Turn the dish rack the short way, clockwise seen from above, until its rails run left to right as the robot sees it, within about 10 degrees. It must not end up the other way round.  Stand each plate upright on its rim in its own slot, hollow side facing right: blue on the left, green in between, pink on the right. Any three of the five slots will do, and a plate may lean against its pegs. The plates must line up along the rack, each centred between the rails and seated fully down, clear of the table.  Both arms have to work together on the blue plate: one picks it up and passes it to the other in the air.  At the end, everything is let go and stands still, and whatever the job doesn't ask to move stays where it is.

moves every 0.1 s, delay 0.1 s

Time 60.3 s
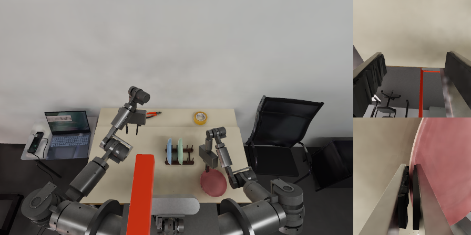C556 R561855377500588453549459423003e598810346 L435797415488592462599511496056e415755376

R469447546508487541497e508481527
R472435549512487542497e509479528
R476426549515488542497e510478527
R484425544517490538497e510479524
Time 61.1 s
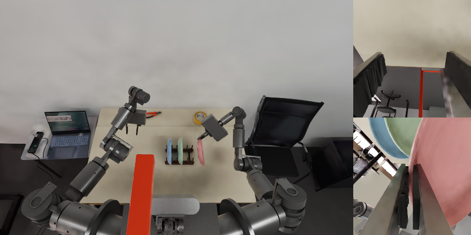C556 R543803411427560468567556451003e604795365 L435797415488592462599511496056e415755376

hold
hold
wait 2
R497500502504500504497
R495500503507500509497
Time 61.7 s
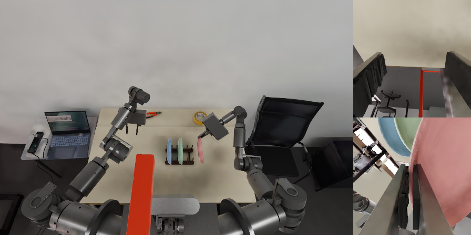C556 R543801412424558469565560453003e604795366 L435797415488592462599511496056e415755376

R496501502506501510497
R495501503507501510497
R495500502507500510497
R495500502507500510497
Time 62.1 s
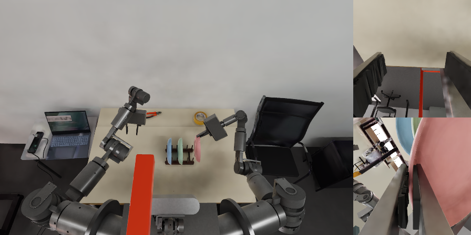C556 R541801414416548476554574460003e605799361 L435797415488592462599511496056e415755376

R495501503507500510497
R496501502506500510497
R496500502507501510497
R495500502507501510497
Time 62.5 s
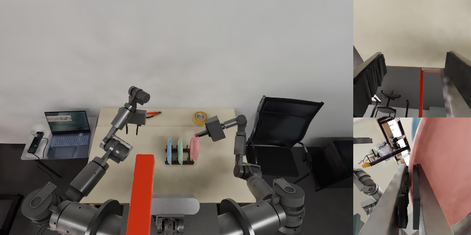C556 R539800415409537481541585468003e605803357 L435797415488592462599511496056e415755376

R497506500503500506497
R500512500
R501513500
R502513500
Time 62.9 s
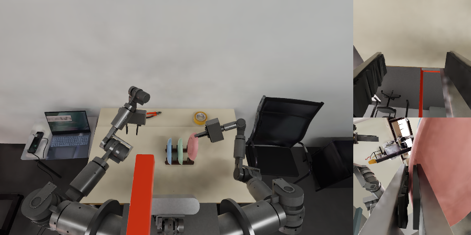C556 R538803415406530482534590472003e605806354 L435797415488592462599511496056e415755376

R502513500
R502513500
R501512500500500499497
R500512499
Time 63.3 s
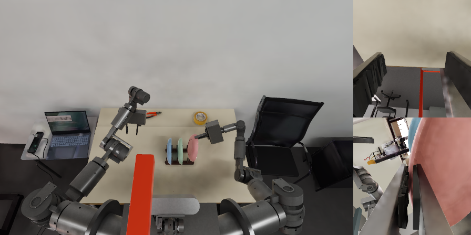C556 R538809416406531482535590472003e606807352 L435797415488592462599511496056e415755376

R500507499
R498507500500500498497
R497509500500500496497
R498506500
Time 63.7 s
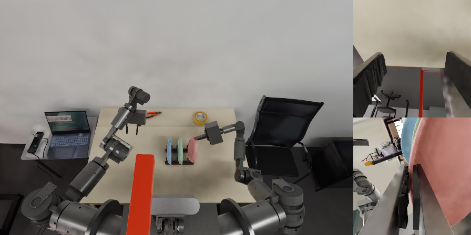C556 R538813415407533483537589472003e607808352 L435797415488592462599511496056e415755376

R497505500500500498497
R497507500500500497497
R497506500
R497506500500500498497
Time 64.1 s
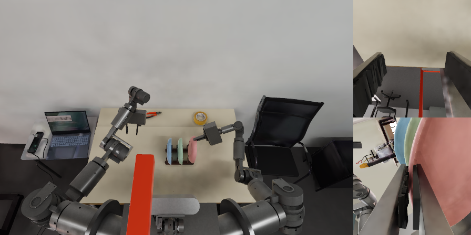C556 R537816415409537483540587472003e606808352 L435797415488592462599511496056e415755376

R498506499
R498505499500500498497
R498504500
R498503500
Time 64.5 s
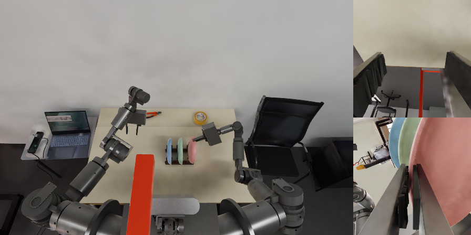C556 R536818415410539483543586472003e606808351 L435797415488592462599511496056e415755376

R498504500500500499497
R499504500
R499503500500500499497
R499502500
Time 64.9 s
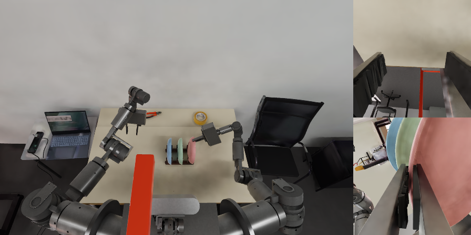C556 R535819415410540483544585472003e606808351 L435797415488592462599511496056e415755376

R499502500500500499497
R499503500
R499502499500500499497
R499502499
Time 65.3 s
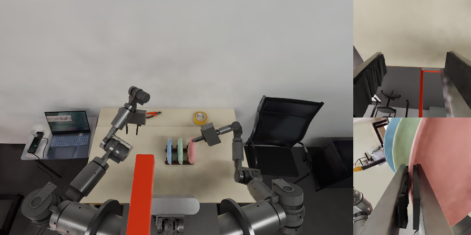C556 R535820415411542483545585472003e606808351 L435797415488592462599511496056e415755376

R499503500
R499502500
R499501500500500499497
R499502500
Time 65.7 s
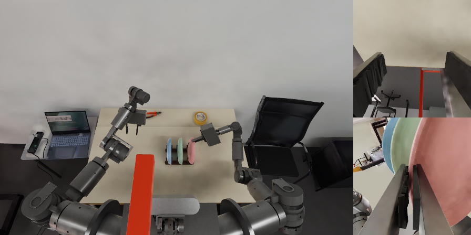C556 R535821415411542483546585472003e606808351 L435797415488592462599511496056e415755376

R499502500
R499502500500500499497
R500502499
R500502499
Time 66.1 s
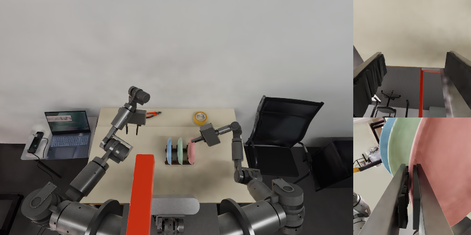C556 R534822415412544483547584473003e606808351 L435797415488592462599511496056e415755376

R500502500
R500502500
hold
hold
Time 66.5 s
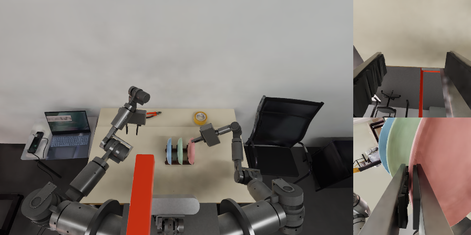C556 R534822415412544483547584473003e606808351 L435797415488592462599511496056e415755376

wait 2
R500500500500500500540
R501499500500500500540
R502498501499500500540
R503498501499500500523
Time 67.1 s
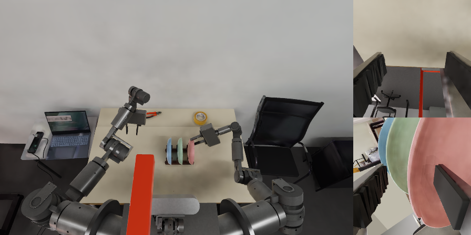C556 R535822415412544483547584472051e606808351 L435797415488592462599511496056e415755376

R507495501500500500506
R510492502
R511491503
R511491503
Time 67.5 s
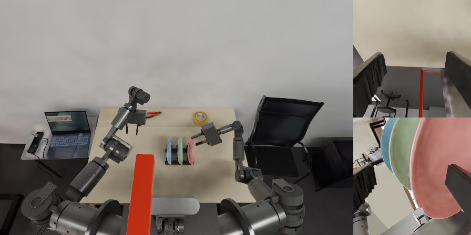C556 R538820416412544482547584472065e607808352 L435797415488592462599511496056e415755376

R507495502
R507495501
R510492501
R511492503
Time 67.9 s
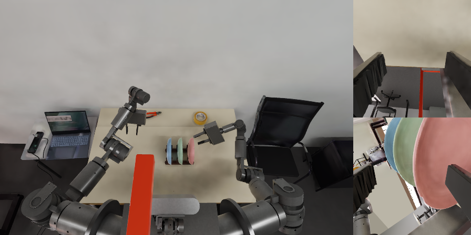C556 R542817417412544482547584472065e609807354 L435797415488592462599511496056e415755376

R511491503
R506495502
R506495502
R510492501
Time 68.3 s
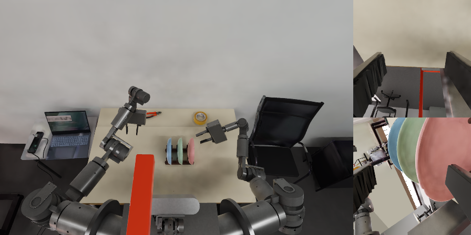C556 R545815417412544482547584472065e611806355 L435797415488592462599511496056e415755376

R511491502
R511492503
R507495502
R502498501
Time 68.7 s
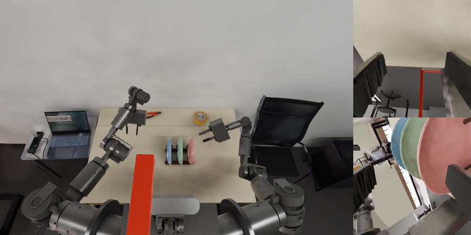C556 R549812418412544482547584472065e613805357 L435797415488592462599511496056e415755376

hold
hold
hold
hold
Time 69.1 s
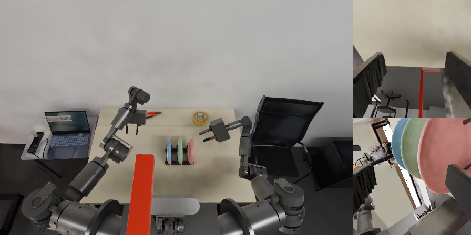C556 R550811418412544483547584472065e613805357 L435797415488592462599511496056e415755376

hold
hold
hold
hold
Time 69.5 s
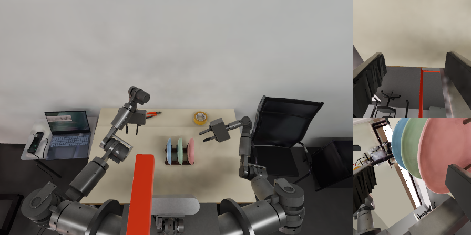C556 R550811418412544483547584472065e613805357 L435797415488592462599511496056e415755376

hold
hold
hold
hold
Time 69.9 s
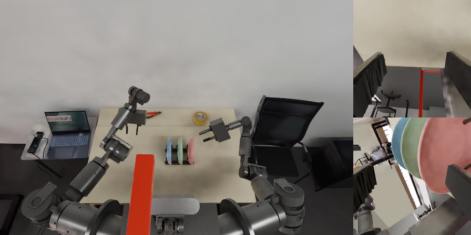C556 R550811418412544483547584472065e613805357 L435797415488592462599511496056e415755376

done
